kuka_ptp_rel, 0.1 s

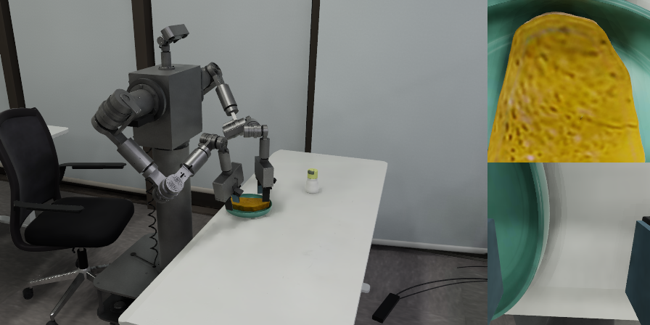R joints 134 -96 24 92 41 -97 -93, 316 -85 78, 4 25 -97, -16 -95 -25, 45. L joints -127 -114 152 -60 -23 97 -98, 397 66 65, -1 0 -100, 53 -85 0, 77. Camera 951 -1673 877, -33 88 -34, 94 35 0

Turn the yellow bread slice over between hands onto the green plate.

R: PTP_REL {A1 0.56, A2 0.25, A3 -0.47, A4 0.22, A5 0.71, A6 0.29, A7 0.69}
R: GRIP(45.3)
L: PTP_REL {A1 0.16, A2 0.05, A3 -0.01, A4 -0.09, A5 0.10, A6 0.00, A7 -0.17}
L: GRIP(76.3)
